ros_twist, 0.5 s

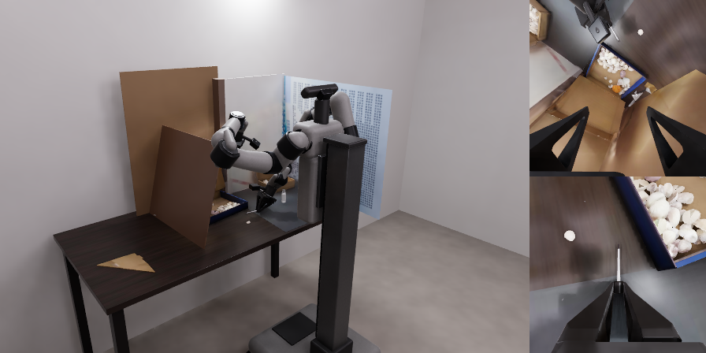R 337 33 13, 14 55 -82, 97 -26 -1, 15. L 356 168 312, 29 2 -96, -64 75 -18, 89. Camera -1056 1175 845, 72 -61 -34, -65 -76 0

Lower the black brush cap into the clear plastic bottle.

right_twist: {linear: {x: -0.006, y: 0.002, z: 0.097}, angular: {x: 0.00, y: 0.01, z: 0.00}}
right_gripper: {position: 0.009}
left_twist: {linear: {x: 0.000, y: 0.000, z: 0.000}, angular: {x: 0.00, y: 0.00, z: 0.00}}
left_gripper: {position: 0.089}
